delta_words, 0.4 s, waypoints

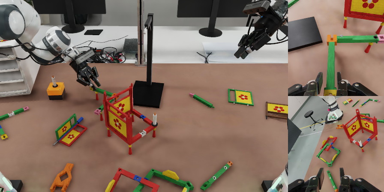R 353 408 817, -66 62 -42, -18 40 90, 30. L -245 729 1085, 62 72 -32, -47 1 -88, 27. Camera 817, 0 59 81, 100 -1 0

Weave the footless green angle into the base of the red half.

R right 0 tipaway 0 close 1 L left 24 up 29 away 12 tipnear 1 cw 1 tipright 1 open 1
